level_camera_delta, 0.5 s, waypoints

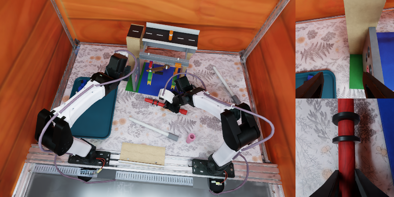R 112 884 426, -51 85 16, 32 1 95, 20. L -116 719 554, 7 61 79, 98 9 -16, 50. Camera 940, 1 88 47, 100 -2 0

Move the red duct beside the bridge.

R504518502502502498480 L500500500500500500501
